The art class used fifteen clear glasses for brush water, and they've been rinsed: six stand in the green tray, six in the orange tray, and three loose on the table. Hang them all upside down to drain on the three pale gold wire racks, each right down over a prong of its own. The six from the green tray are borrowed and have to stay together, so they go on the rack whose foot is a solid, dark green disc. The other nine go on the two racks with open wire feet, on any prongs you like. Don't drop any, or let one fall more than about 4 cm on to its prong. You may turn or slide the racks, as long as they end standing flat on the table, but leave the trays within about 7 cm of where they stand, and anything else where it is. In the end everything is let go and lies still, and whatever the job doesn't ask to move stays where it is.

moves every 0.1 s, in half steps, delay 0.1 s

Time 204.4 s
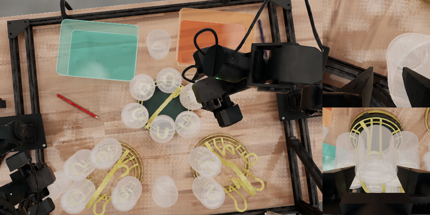C587 R522654268457589484535501406070 L409683206506600504544501410023

R498520500 L500504500500500500483
R498518500498500498490
R498518500
R500516500
R498512500 L498502504
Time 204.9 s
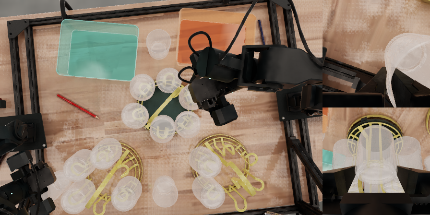C587 R522659268458589483535499406070 L409684206506600503544500410004

R500514500498500498490
R498514500
R500508500
R500506500
R500508500
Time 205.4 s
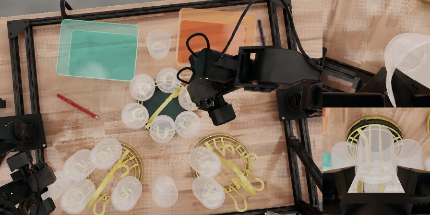C587 R522662268459590483535498406070 L409684206506600503544500410004

R500508500
R500506500
R500506500498500498490
hold
hold
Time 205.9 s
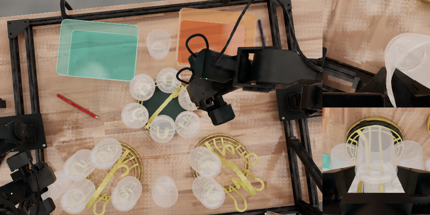C587 R522663268460590482534497406070 L409684206506600503544500410004

hold
hold
R500500500500500500514 L498494502
R500500500500500500510 L498484502
R500496500500500500508 L505466492496502498496
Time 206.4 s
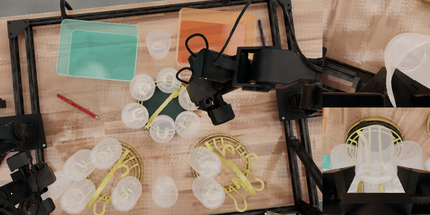C587 R521663268460590482534497406074 L409683206506600503544500410004

R502494500 L507452485490504495496
R506480503 L515450469481508488496
R510464503500500502500 L520452458473510486496
R508458497499500508500 L525456450470512481497
R505460492497500514500 L527460448468512479496
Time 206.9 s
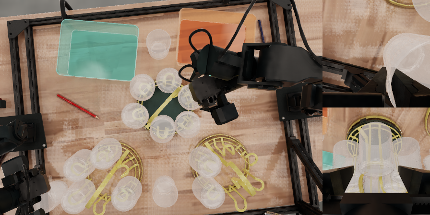C587 R522658268458589482534497406078 L412673200513599490539486409004

R497470484494502518500 L527460450468512479496
R494480477494504520500 L528456454468512477496
R492486475494504522500 L530452460470512475496
R492488475494502522500 L529450462472512473497
R490488475494502522500 L533446469472510471496
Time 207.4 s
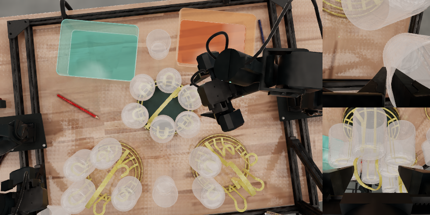C587 R521651263443580480533499406078 L419663189529588463523456413004

R490490473494502522500 L534446475473508469497
R490490475494504522500 L539444485477506468497
R490488475496504522500 L543444494479504466496
R490486475496504522500 L548446504483502464497
R490488475494502522500 L549450510487500463496
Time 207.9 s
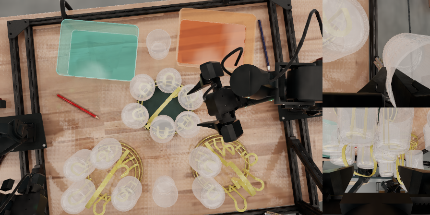C587 R518648257428566478531501405078 L429650185547569445503436423004

R490486477494502522500 L550452521493498461497
R490486477494504522500 L552454527498494460497
R490486475494504522500 L555460535502490460497
R490488477494504522500 L555462539503490462497
R490486477494504522500 L554466543507488463497
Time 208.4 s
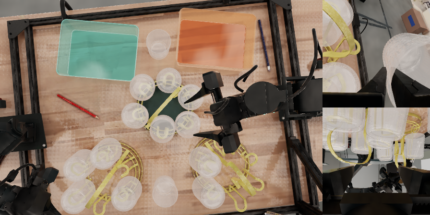C587 R515644251416550477527502404078 L442640191569548446485437424004

R490486479494504522500 L554470543511486463497
R490484479494504522500 L552474545515486465497
R490484477494502522500 L552474547517484467496
R490484477494502522500 L550474547517484469497
R492486479494504522500 L550478547519482470497
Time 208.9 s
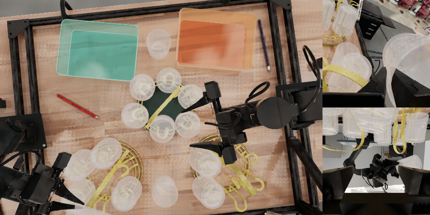C587 R512639245408531477525503403078 L455634202586531460478452415004

R490486481494504522500 L548478548521482472497
R490484479494504522500 L546480548520482474497
R490484481494504522500 L542480548520482476497
R490484481494504522500 L538482544518482476497
R490484481494504522500 L534482543518482480497
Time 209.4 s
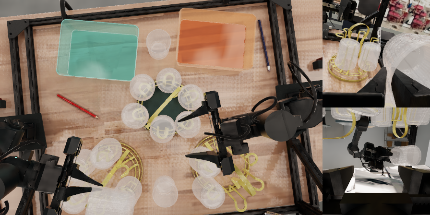C587 R509634240403511479521502402078 L467630214596517478483473405004

R490484481496504522500 L532482543518484482497
R490484481496504520500 L528484541516484483497
R489480483494504522500 L525486538515484485497
R489482483494504522500 L521486536513484487497
R489480483494504522500 L519486536511484487497
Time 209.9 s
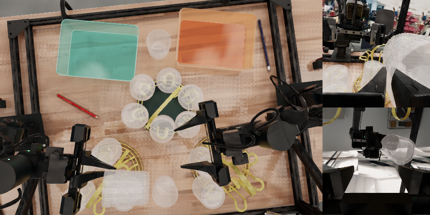C587 R506629235402491482518502402078 L475627224600505493493489401004

R487482485494504522500 L515488531511486489497
R487482487494502522500 L513488529509488491497
R493490493497502512500 L507490517505494494497
R495492493499502512500 L507492515505494494497
R493490493497502514500 L507492515505492494497
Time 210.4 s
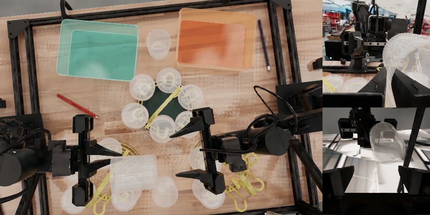C587 R504625231404475485516500401078 L478626231600499503503497400004

R494492495497502512500 L505492514502494496497
R496494498497502508500 L503492512502496496497
R496496500499502506500 L503490510503496494497
R496496500499502506500 L503490510502496496497
R496498498 L503492510502496496497
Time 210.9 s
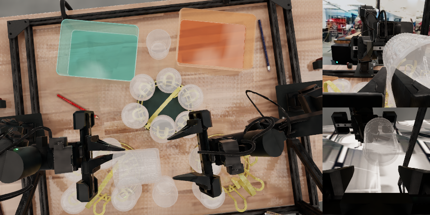C587 R502623231407466487514500401078 L479625234600496507507500400004

L503490510502494496497
R498502500 L501492508
L501492506
L502494504500498496497
L500494502
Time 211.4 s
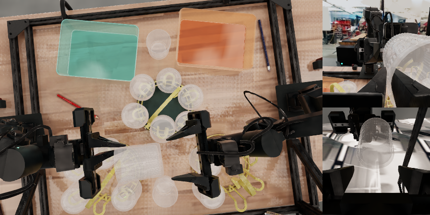C587 R502622230407465487514500401078 L480624236599494511511501401004

L500494500
L500494500
L500496500
L498494500
L498496500
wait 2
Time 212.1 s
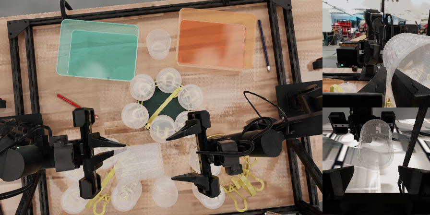C587 R502623230407466487514500401078 L480624236599493511511501401004

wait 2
R494502499
R486502499500498500500
R482500498500496502500
R482502498
R484500497
R484498497
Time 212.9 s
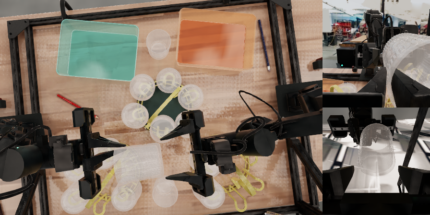C587 R498623230407465486515500401078 L480624236599493511511501401004

R484496497
R486498497
R490498499
R490498499
R490498497
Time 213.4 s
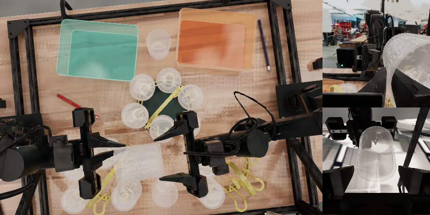C587 R495623230407465486515500401078 L480624236599493511511501401004

R490498497
R492498499
R496498500500498500478
R498498500500498500478
R498498500500500500486
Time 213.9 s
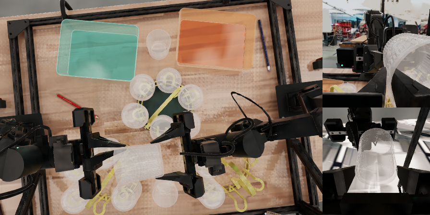C587 R493624230407466486515500401071 L480624236599493511511501401004

R500498498500500500486
R500498500500500500486
hold
hold
L500500500500500502527
L500500500500500502527
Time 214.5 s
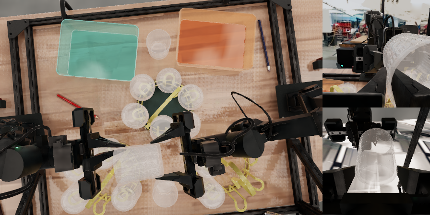C587 R493624230407466486515500401071 L480623236599493511511501401007

R504498500 L488500499500500500520
R508496501 L478504496
R518500500500498498490 L469508491500500504500
R526500498 L463512489
R543502488507494491490 L484528480501502514500
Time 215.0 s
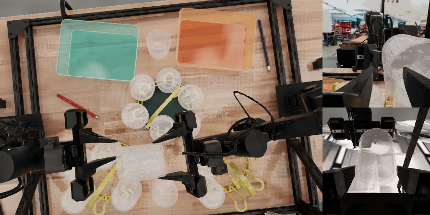C587 R495624229407467485516500401071 L475623235599493511511501401029

R556502477512492483490 L506538474500502522500
R561504467516490479490 L531544469499502528500
R560506461516490477490 L545548468497502530500
R545504470512492483490 L538538477498502524500
R545506468512492481490 L536536477500502524500
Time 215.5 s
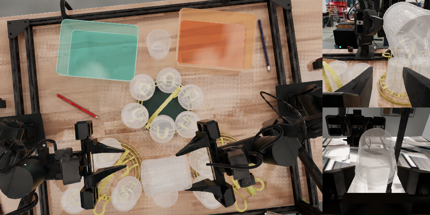C587 R509625222405484474525507403071 L480633229599512509509502400029

R552506462514490477490 L543540472499502528500
R539504469512492483490 L532532477498502522500
R539504471512492483490 L532534477498502524500
R550504462516488477490 L539540467499504530500
R556506455519486472490 L542546462499504536500
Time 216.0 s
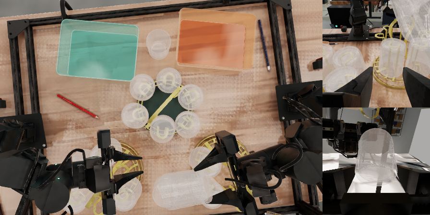C587 R520626214406503466534513407071 L489641223594533508507503400029

R554506459519486472490 L539546463499504536500
R552506460518486474490 L535544465499504534500
R550506462518486474490 L533542465499504534500
R545508464521486472490 L529542466501504536500
R545506466519486472490 L525538468499504536500
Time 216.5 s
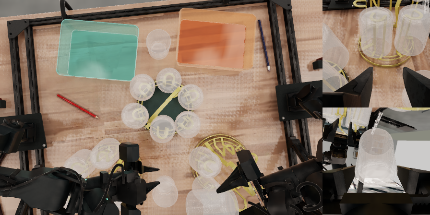C587 R533629203415532458550519415071 L498653213580559504502503400029

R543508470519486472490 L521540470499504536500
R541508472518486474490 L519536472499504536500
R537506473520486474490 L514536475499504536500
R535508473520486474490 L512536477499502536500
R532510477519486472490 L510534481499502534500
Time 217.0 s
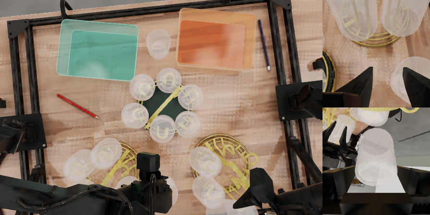C587 R544631196432558456564519425071 L503662206559581501498502400029

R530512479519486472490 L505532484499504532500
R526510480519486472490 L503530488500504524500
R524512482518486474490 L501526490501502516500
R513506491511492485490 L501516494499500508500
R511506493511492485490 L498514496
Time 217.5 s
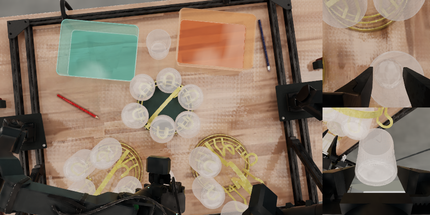C587 R551633191453579460575513435071 L505670203541591500496501400029

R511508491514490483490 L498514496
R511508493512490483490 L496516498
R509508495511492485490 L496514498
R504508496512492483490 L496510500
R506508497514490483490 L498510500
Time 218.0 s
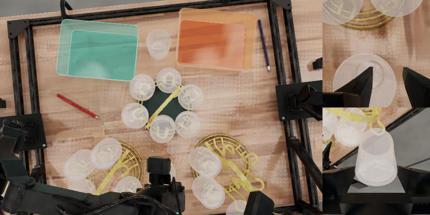C587 R553635189467588466581508442071 L505673202541591499496501400029

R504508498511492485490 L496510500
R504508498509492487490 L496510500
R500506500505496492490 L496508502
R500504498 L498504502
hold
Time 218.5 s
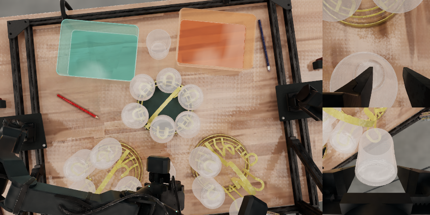C587 R554637189479593471585503447071 L505675202540591499496501400029

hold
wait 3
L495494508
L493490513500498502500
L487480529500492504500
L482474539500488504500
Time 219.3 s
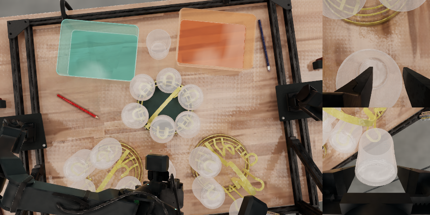C587 R554637189479593471585503447071 L503674204539592500498501400029

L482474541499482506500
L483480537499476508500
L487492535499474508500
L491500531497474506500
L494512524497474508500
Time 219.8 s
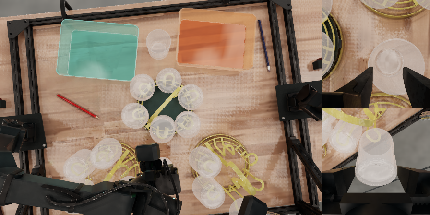C587 R554637189479593471585503447071 L499669214534594506515500401029

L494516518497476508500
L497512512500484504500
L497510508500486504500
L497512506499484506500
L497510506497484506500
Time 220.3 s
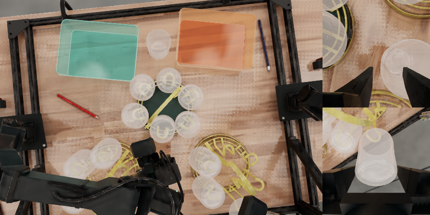C587 R554637189479593471585503447071 L498672217528595510532501405029

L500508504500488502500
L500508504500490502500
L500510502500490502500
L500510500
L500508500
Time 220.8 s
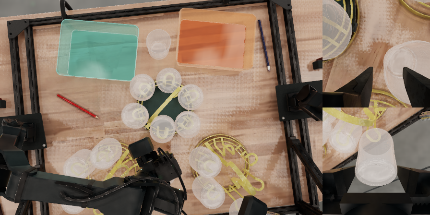C587 R554637189479593471585503447071 L498674218525596512541501409029

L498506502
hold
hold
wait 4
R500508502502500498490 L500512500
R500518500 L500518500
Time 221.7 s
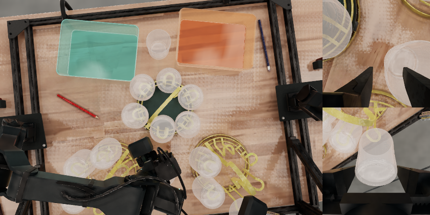C587 R554637189479593471585503447071 L498675218524596512542501409029

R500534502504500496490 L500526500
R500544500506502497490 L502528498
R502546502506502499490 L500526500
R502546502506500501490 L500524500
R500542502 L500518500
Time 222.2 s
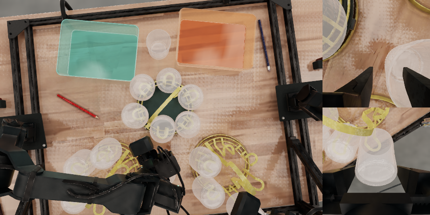C587 R554646189480595475585504447071 L498681218525596512542501409029

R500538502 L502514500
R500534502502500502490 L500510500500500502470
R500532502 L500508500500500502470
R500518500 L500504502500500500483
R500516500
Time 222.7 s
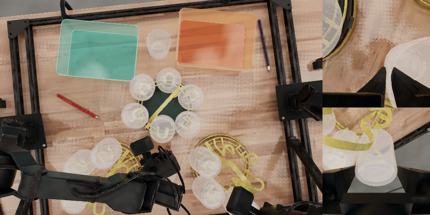C587 R554655190479595477584506447071 L498683218524596512542501409005

R500518500500500502490
R502516502
R500512500
R500510500
R500512500
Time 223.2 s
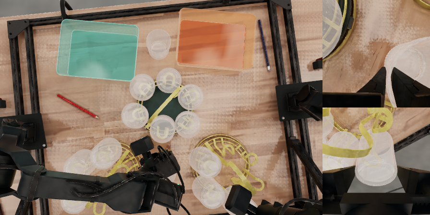C587 R554658190478595477584506447071 L498683218525596512541501409005

R500508500
R500508500500500502490
R500508502
R500508502
R500504500
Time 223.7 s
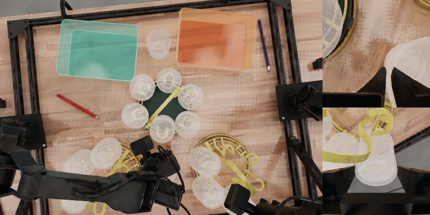C587 R554660190478595477584507447071 L498683218525596512541501409005

R500504500
hold
hold
hold
hold
R500502502500500502514 L500490500
